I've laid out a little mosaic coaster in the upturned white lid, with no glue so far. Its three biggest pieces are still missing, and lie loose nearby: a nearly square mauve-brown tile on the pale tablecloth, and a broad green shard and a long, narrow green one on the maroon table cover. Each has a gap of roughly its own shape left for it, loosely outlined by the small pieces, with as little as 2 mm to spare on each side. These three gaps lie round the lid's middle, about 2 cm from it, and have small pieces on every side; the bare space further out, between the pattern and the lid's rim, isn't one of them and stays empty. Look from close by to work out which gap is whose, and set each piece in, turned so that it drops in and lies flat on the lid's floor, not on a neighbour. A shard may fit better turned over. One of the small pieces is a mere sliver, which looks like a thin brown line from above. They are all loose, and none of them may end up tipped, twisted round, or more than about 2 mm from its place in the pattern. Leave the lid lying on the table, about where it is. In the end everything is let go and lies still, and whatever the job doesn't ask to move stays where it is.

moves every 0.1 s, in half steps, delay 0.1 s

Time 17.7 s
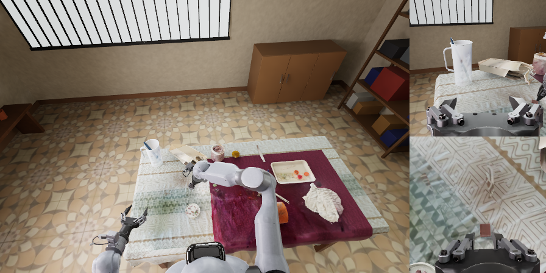C547 R470794408474595517557501582030e554676350 L406750361517530594598498483090e409755205

R508504505
R504498504
R504500502
R504502502
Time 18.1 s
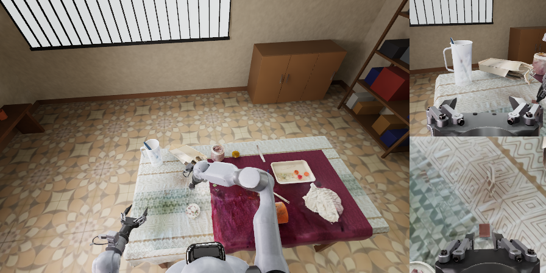C547 R471795409474595517556500583030e552675350 L406750361517530594598498483090e409755205

R504500502
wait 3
R498502502
R496506504500498500500
R493508505
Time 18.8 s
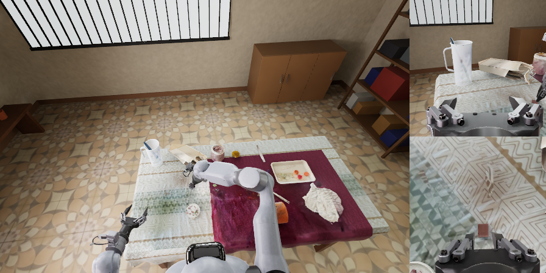C547 R471795409475595517555500583030e551675350 L406750361517530594598498483090e409755205

R496508504
R496508504500498500500e480494498
R496510502e478492498
R500506504
